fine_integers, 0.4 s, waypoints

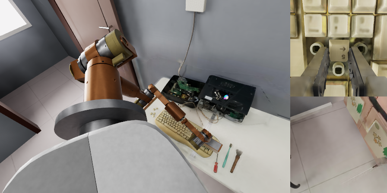R 698 -444 173, 67 -1 -74, 1 -100 2, 84. L 476 270 38, 23 9 -97, 40 -92 1, 14. Base. Head 65 56. Camera 133 54 952, 15 65 -74, 89 -41 -18
69820,-44404,17282,29150,202,11188,8366,47615,26970,3781,-30166,-6248,-3834,1402,0,0,0,11385,9696

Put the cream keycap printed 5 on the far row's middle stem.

69893,-44418,17363,29126,239,11209,8366,47612,26971,3813,-30143,-6236,-3861,2902,-15,6,4,11368,9695
